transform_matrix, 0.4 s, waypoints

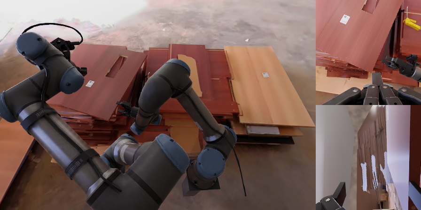R 488 245 227, 39 92 8, -2 10 -100, 88. L 372 320 645, 46 1 -89, 3 -100 1, 0. Camera -198 -14 1201, 57 -2 -82, -6 -100 -2
right matrix: 0.922 -0.016 0.387 0.488 -0.384 0.097 0.918 0.245 -0.052 -0.995 0.083 0.227; gripper: 0.088
left matrix: 0.885 0.032 0.465 0.372 0.033 -0.999 0.007 0.320 0.465 0.010 -0.885 0.645; gripper: 0.000

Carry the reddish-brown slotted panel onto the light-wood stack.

right matrix: 0.975 -0.001 0.223 0.427 -0.223 -0.002 0.975 0.256 0.000 -1.000 -0.002 0.174
left matrix: 0.885 0.031 0.465 0.372 0.032 -0.999 0.006 0.321 0.465 0.010 -0.885 0.645
